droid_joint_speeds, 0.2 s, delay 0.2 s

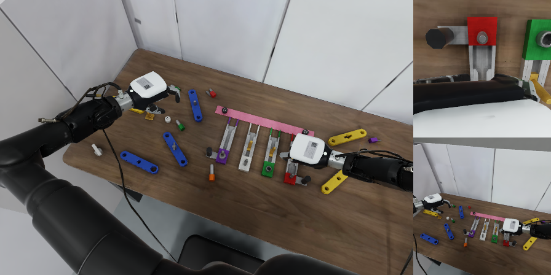R joints -76 -36 129 14 -25 -4 -37, 435 -98 18, 0 0 -100, -1 100 0, 36, tips -47 130 170, -44 181 167, -39 122 101, -55 121 97, -76 122 92. L joints -34 77 -61 9 10 -16 16, 447 353 134, 13 -34 -93, 73 -60 32, 46, tips 31 124 178, 29 187 176, 27 120 107, 46 120 106, 67 124 106. Camera 56 99 807, 42 13 -90, 31 -95 0

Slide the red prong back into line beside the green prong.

[0.00, -0.01, -0.02, 0.01, 0.00, -0.02, -0.01, 0.40, -0.006, -0.026, 0.006, -0.004, 0.030, 0.004, 0.000, 0.000, 0.000, 0.000, 0.000, 0.000, 0.000, 0.000, 0.000, 0.00, 0.00, 0.00, 0.00, 0.00, 0.00, 0.00, 0.53, 0.000, 0.000, 0.000, 0.000, 0.000, 0.000, 0.000, 0.000, 0.000, 0.000, 0.000, 0.000, 0.000, 0.000, 0.000]
